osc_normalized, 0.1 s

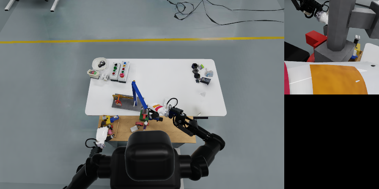R 331 -1 221, -39 84 -37, 88 46 13, 20, tips -70 114 181, -80 164 200, -69 120 144, -87 119 134, -108 124 126. L 239 239 70, 28 -66 -70, 93 36 3, 34, tips -1 139 171, 4 196 183, 17 144 132, 32 153 122, 53 161 116. Camera -15 8 1237, 44 1 -90, 1 -100 -1

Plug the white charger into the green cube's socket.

[0.000, 0.000, 0.000, 0.000, 0.000, 0.000, 0.91, 0.000, 0.000, 0.000, 0.000, 0.000, 0.000, 0.000, 0.000, 0.000, 0.000, 0.000, 0.000, 0.000, 0.000, 0.000, -0.001, -0.033, -0.007, -0.001, 0.009, -0.005, 0.07, 0.000, 0.000, 0.000, 0.000, 0.000, 0.000, 0.000, 0.000, 0.000, 0.000, 0.000, 0.000, 0.000, 0.000, 0.000]
